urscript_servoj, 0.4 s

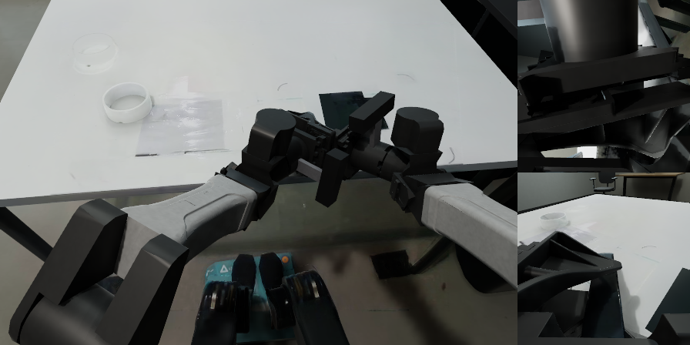R joints 14 122 87 12 -37 -11, 535 -17 11, 57 76 -31, 79 -61 -5, 34. L joints -22 119 79 24 15 84, 568 19 52, 76 -59 -26, -32 1 -95, 50. Camera 100 67 521, 59 5 -80, 13 -99 3
servoj([0.2428, 2.1315, 1.5144, 0.2165, -0.6436, -0.1981]) # right
rq_move(137) # right
servoj([-0.3848, 2.0766, 1.3866, 0.4114, 0.2692, 1.4611]) # left
rq_move(83) # left

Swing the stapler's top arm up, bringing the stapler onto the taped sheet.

servoj([0.2514, 2.1288, 1.5584, 0.2169, -0.6403, -0.2119]) # right
rq_move(255) # right
rq_move(81) # left
